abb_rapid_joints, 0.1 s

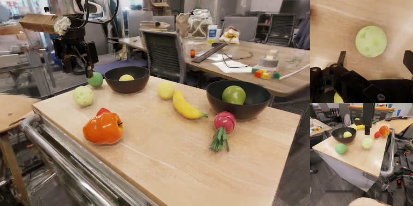R joints 29 -1 -13 -131 1 129 4, 484 144 104, -3 2 -100, -18 98 2, 87. Camera 207 -385 292, 68 57 -47, 63 -78 -3
MoveAbsJ [29.0,-0.6,-12.9,-130.9,1.4,129.1,4.2], vmax, fine, tool0;
g_MoveTo 86.7;

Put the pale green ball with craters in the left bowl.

MoveAbsJ [29.3,-1.4,-12.5,-133.4,-0.5,132.4,6.9], vmax, fine, tool0;
g_MoveTo 87.1;
